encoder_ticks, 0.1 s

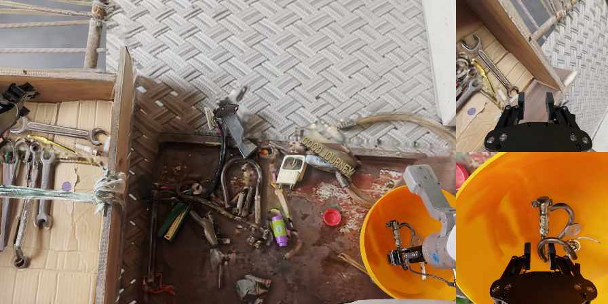R joints 60 63 -115 -107 115 25 -36, 243 -258 33, 4 11 -99, 13 -99 -10, 23. L joints 5 50 -6 -103 -128 31 56, 459 377 218, 59 -17 -79, 58 -60 56, 29. Camera 131 53 988, 31 0 -95, 1 -100 0
2734,2764,738,826,3353,2329,1644,23,2105,2617,1981,874,595,2396,2681,29

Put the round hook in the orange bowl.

2736,2768,739,824,3352,2330,1645,24,2105,2617,1981,874,595,2396,2681,30
